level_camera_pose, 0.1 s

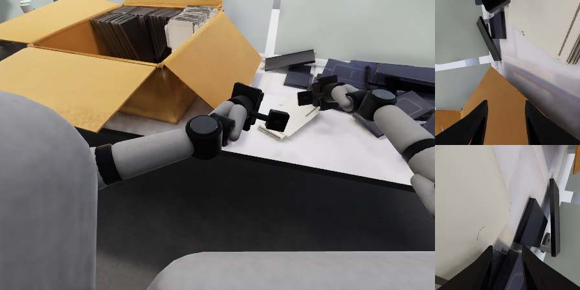R 322 424 655, -24 56 79, -17 -83 53, 28. L 95 335 486, 47 37 80, -22 93 -30, 36. Base. Camera 471, -1 72 70, 100 1 0
R581606414476556579483417553028 L524584372547537580478593470036 B500500500

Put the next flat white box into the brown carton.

R581606414475556579483417553029 L527592369550537579479593470037
